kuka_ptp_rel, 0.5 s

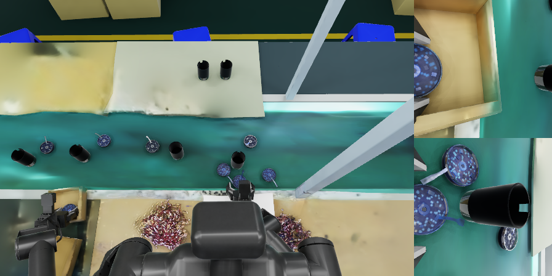R joints 16 -19 36 -100 -28 16 -37, 351 -98 8, 78 3 -62, 3 -100 0, 86. L joints 39 52 23 -73 38 25 -28, 222 667 33, 50 2 -87, 4 -100 -1, 65. Camera 45 30 1313, 38 2 -92, 1 -100 -2

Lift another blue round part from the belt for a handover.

R: PTP_REL {A1 -0.22, A2 -0.11, A3 0.23, A4 0.42, A5 -0.15, A6 -0.44, A7 0.22}
R: GRIP(45.4)
L: PTP_REL {A1 -0.11, A2 -0.14, A3 -0.12, A4 0.25, A5 -0.20, A6 -0.45, A7 0.06}
L: GRIP(80.0)
